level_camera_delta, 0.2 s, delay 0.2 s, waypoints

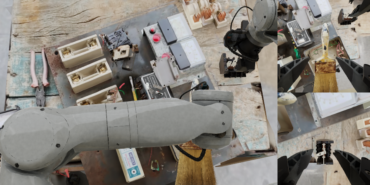R 302 874 373, -10 99 0, -1 0 100, 62. L 150 807 168, 6 98 20, 100 -5 -6, 77. Camera 946, 0 96 29, 100 0 0

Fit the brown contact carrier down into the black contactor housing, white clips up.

R500476500501500500502 L492476500501499500502
